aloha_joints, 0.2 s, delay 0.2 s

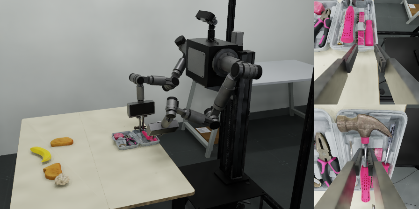R joints 143 -125 -75 -51 -32 102 101, 411 -58 51, -1 2 -100, -100 -2 1, 9. L joints -100 -111 97 -105 -26 108 71, 370 99 63, -1 -71 -71, -100 1 1, 28. Camera 939 1679 872, -32 -88 -34, -94 34 0
[-1.743, -1.942, 1.685, -1.830, -0.455, 1.891, 1.232, 0.31, 2.489, -2.183, -1.309, -0.885, -0.566, 1.787, 1.762, 0.10]

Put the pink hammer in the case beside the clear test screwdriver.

[-1.743, -1.942, 1.685, -1.830, -0.455, 1.891, 1.232, 0.31, 2.485, -2.176, -1.310, -0.852, -0.567, 1.754, 1.783, 0.00]
